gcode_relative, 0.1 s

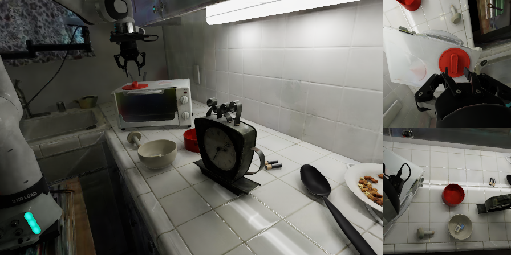R 462 342 256, 0 0 -100, -94 34 0, 52. Camera 170 -694 381, 45 81 -37, 86 -51 -8

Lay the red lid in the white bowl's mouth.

G91 G1 X-1.0 Y-0.1 Z-9.1 A0.0 B0.0 C0.0 S51.7
